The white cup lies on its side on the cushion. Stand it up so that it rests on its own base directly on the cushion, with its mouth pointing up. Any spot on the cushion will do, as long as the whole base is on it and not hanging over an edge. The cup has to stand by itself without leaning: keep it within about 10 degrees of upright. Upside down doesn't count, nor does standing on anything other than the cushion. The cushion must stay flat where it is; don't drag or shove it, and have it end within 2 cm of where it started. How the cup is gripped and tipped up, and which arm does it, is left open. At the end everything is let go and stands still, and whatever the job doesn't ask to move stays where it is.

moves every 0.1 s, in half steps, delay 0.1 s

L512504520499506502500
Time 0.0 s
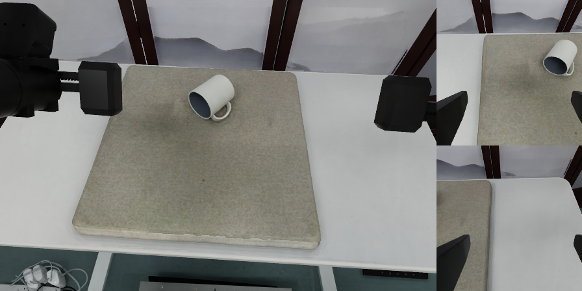C555 R573573324506562578600499493087 L449574331507563577600498492087

L524510540496512502500
L544524572492522504500
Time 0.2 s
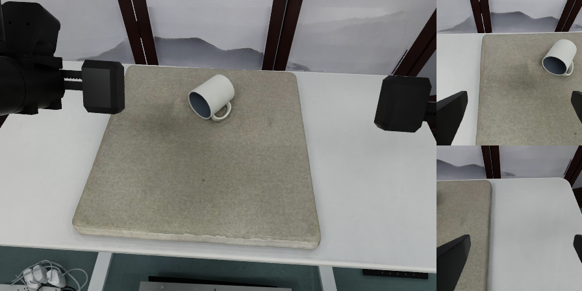C555 R573573324506562578600499493086 L450575333509564576599498490087

L558532594491530505500
L567544601492534504500
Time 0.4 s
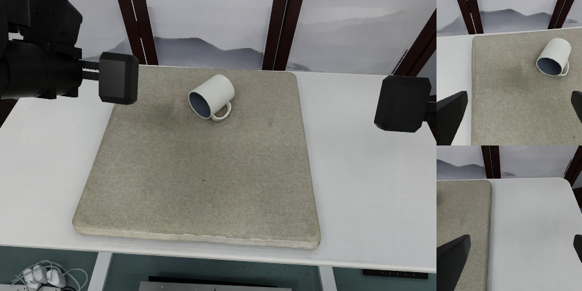C555 R573573324506562578600499493086 L455578341514567573598499482087

L570552598492532504500
L571564591492530504500
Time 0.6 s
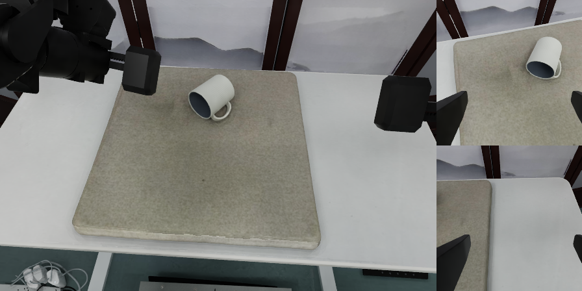C555 R573573324506562578600499493086 L462583351522570568595499470087

L570570585493530505500
L572578576495532503500
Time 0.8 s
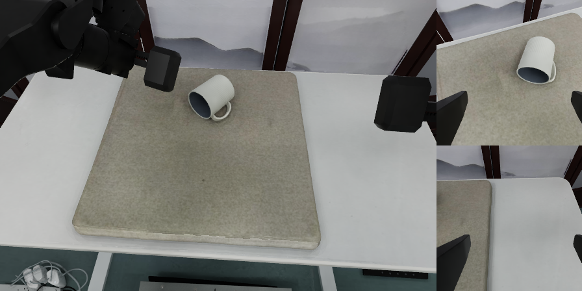C555 R573573324506562578600499493086 L469590360528572564592499460087

L570582572494530501500
L568584563494528501500
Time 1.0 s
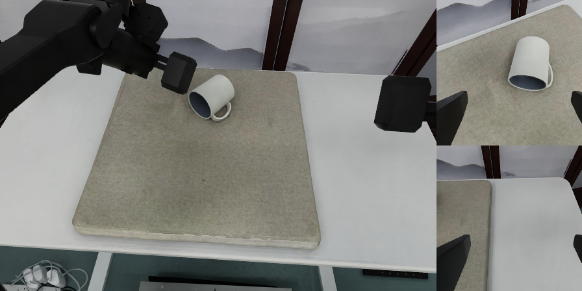C555 R573573324506562578600499493086 L476599367534573559587499450087

L564584555496526502500
L545564537496520502500
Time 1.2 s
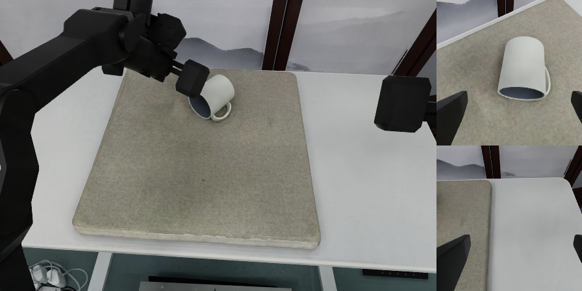C555 R573573324506562578600499493086 L483608373540575553582498442087

L531546522497512500500
L514520511
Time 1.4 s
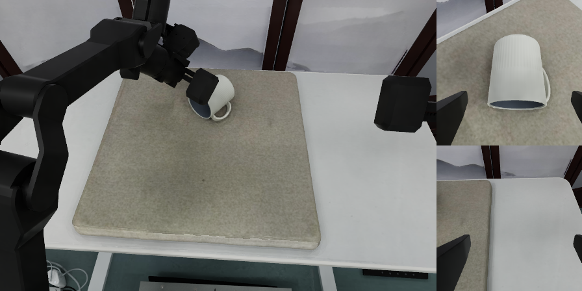C555 R573573324506562578600499493086 L487614376543576549578497437087

L506506505
hold
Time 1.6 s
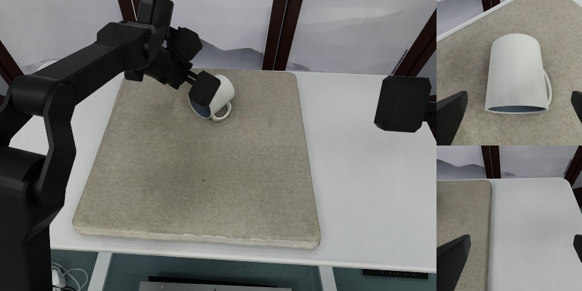C555 R573573324506562578600499493086 L488616377543576549577497436087

hold
hold
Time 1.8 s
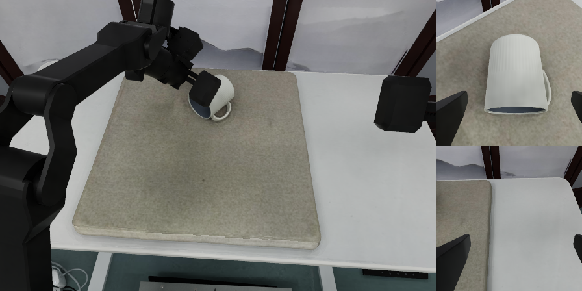C555 R573573324506562578600499493086 L489616377544576549577497436087

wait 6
L503510503
L507520508502502501500
L515540517
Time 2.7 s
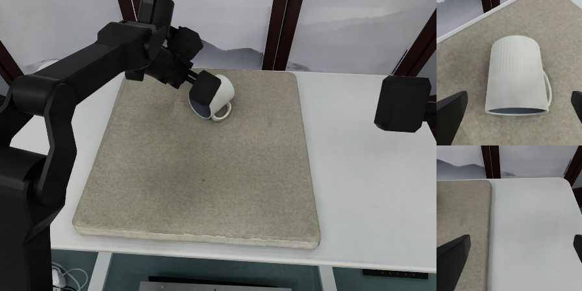C555 R573573324506562578600499493086 L489617378544575549577497436087

L520558524501500498500
L521562525
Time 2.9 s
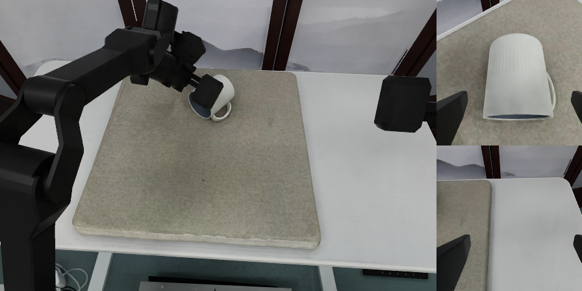C555 R573573324506562578600499493086 L490621379544575549576498435087

L521560525503500497500
L518544519
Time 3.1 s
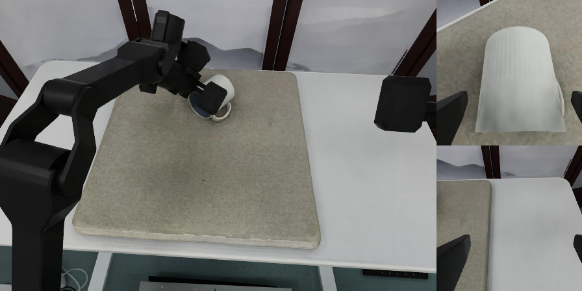C555 R573573324506562578600499493086 L493628382544575550576497436087

L513534513
L511524509
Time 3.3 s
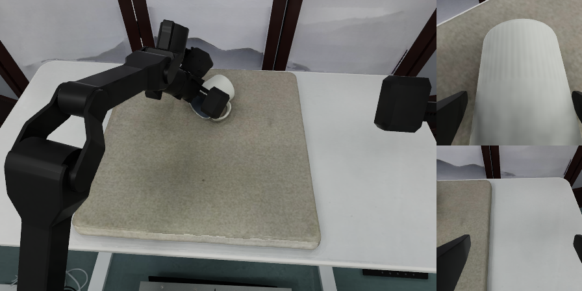C555 R573573324506562578600499493086 L494632384545574550576497435087

L508520509
L503512505
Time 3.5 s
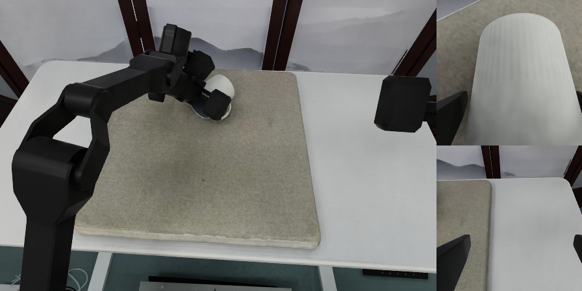C555 R573573324506562578600499493086 L495634384545574550576497435087

L502504501
hold
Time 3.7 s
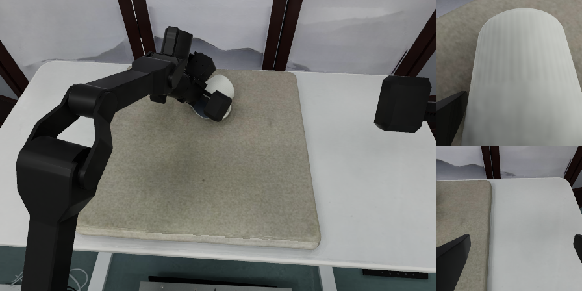C555 R573573324506562578600499493086 L495636385545574550576497435087

hold
L502498501500500500495
L500500500502500501495
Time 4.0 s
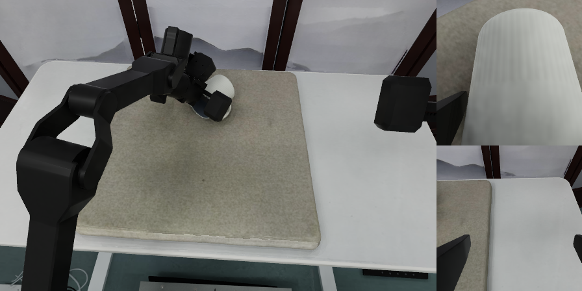C555 R573573324506562578600499493086 L495636385545574550576497435084

L500500500500500500492
L500500500500500500492
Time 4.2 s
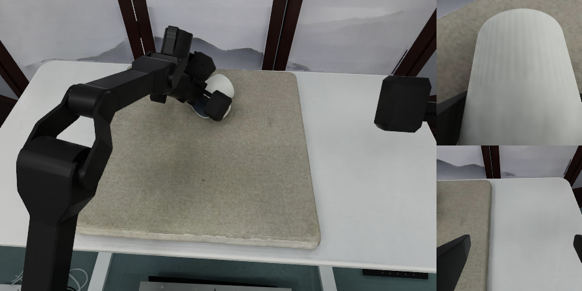C555 R573573324506562578600499493086 L495635385545574550576498436079

L502498501501500498492
L500500500501500498492
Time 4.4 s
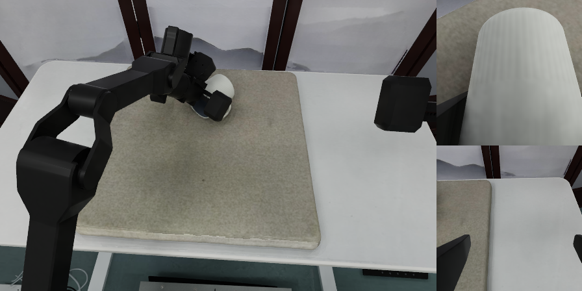C555 R573573324506562578600499493086 L495635385545574550576498436077

L500502500500500500495
L501500498500500500495
